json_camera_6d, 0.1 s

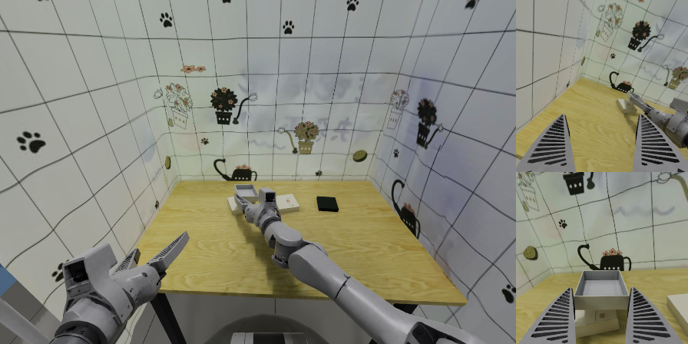R -38 98 836, -34 -28 90, 93 2 36, 94. L -235 177 505, -1 -19 98, 94 -33 -5, 118. Base. Camera 596, -1 -86 -52
{"right": {"position": [-0.038, 0.098, 0.836], "rotation": [0.115, -0.961, -0.252, 0.934, 0.018, 0.356], "gripper": 0.094}, "left": {"position": [-0.235, 0.177, 0.505], "rotation": [-0.336, -0.923, -0.184, 0.942, -0.332, -0.053], "gripper": 0.118}, "base": [0.000, 0.000, 0.000]}

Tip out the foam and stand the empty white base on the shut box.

{"right": {"position": [-0.056, 0.102, 0.837], "rotation": [0.003, -0.962, -0.274, 0.939, -0.092, 0.332], "gripper": 0.092}, "left": {"position": [-0.235, 0.177, 0.505], "rotation": [-0.336, -0.923, -0.185, 0.942, -0.332, -0.053], "gripper": 0.118}, "base": [0.000, 0.000, 0.000]}
